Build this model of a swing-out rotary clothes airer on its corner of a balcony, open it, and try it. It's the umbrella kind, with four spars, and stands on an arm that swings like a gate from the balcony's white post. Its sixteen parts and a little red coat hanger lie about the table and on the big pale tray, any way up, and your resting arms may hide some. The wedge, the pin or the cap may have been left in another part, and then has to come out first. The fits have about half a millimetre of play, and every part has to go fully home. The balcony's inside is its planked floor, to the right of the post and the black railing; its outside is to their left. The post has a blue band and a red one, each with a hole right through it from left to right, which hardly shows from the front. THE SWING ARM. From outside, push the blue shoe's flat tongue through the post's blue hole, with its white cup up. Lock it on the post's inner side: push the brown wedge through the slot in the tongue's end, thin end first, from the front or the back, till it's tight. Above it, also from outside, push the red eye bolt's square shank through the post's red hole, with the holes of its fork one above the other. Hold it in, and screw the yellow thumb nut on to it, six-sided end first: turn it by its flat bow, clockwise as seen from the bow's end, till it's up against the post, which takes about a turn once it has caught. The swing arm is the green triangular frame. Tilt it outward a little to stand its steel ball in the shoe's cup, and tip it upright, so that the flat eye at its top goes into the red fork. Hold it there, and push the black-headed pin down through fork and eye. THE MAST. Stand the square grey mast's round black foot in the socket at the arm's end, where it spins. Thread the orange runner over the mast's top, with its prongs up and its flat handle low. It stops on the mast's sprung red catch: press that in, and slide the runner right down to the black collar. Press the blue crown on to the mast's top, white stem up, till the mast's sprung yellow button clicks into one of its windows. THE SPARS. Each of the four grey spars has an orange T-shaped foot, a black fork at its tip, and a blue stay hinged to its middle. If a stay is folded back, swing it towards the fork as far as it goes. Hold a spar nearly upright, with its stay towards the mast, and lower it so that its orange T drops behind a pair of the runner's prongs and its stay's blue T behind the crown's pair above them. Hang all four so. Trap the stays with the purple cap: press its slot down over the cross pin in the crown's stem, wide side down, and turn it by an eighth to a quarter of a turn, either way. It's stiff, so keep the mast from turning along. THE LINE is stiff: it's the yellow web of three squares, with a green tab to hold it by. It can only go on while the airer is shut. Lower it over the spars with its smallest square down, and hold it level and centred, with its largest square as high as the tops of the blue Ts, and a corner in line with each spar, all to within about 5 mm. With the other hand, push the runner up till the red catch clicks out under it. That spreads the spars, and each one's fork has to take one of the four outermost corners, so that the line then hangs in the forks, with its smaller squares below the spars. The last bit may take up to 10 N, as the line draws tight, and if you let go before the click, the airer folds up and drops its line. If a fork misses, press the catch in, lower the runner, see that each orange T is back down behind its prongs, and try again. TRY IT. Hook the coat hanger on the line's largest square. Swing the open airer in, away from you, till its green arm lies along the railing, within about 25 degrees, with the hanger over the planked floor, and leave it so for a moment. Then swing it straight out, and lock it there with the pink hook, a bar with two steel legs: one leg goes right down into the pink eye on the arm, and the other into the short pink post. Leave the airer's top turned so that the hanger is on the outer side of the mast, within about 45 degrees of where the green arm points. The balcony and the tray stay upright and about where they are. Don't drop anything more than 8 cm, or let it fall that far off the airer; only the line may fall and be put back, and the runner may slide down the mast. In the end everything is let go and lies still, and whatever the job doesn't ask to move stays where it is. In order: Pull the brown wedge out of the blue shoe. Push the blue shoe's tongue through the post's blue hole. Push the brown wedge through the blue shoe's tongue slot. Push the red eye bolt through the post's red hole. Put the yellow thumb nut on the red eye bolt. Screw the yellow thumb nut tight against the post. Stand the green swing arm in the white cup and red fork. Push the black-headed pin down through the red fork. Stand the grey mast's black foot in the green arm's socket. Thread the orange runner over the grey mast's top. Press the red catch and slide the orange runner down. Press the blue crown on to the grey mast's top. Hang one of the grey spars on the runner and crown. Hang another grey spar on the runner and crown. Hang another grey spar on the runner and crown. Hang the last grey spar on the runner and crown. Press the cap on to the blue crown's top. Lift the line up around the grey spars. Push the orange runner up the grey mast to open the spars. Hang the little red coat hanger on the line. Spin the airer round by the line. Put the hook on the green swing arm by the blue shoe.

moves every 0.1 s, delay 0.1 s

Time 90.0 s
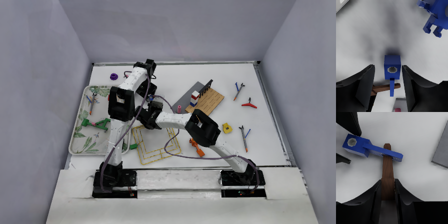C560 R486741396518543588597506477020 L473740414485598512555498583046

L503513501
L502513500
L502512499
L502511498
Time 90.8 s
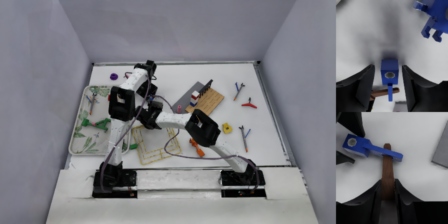C560 R486741396518543588597506477020 L474743415486598512557498582046

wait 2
L500497500
L500496500500499500500
L500496500
L500496500
L500496500
L500496500
L500496500
L500496500
L500497501
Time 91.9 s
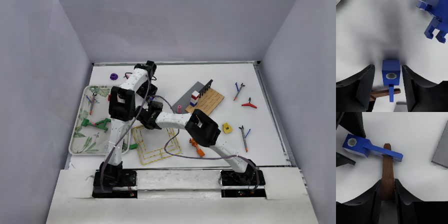C560 R486741396518543588597506477020 L474744414486598511557499582046

L500498501
hold
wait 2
L500499501501499500494
L500499501501499500494
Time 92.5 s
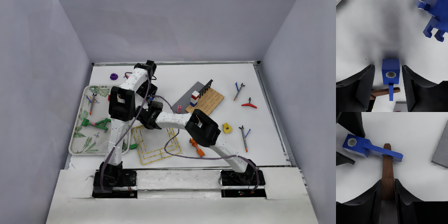C560 R486741396518543588597506477020 L474743414486598511556499583045

L500499501500500500487
L500499501500500500487
L500499501500500500487
L500501499500500500487
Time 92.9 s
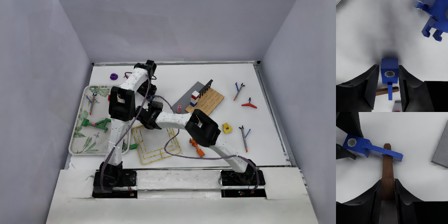C560 R486741396518543588597506477020 L474742415486598512556498583030

L499502498500500500487
L499502498500500500487
L499502498500500500494
L499502498500500500494
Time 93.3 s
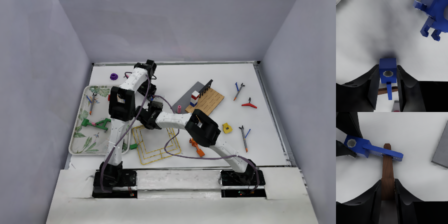C560 R486741396518543588597506477020 L474742415487598512556498583026

L499502498499500500494
L500502498499500500504
L500502499
L499502499
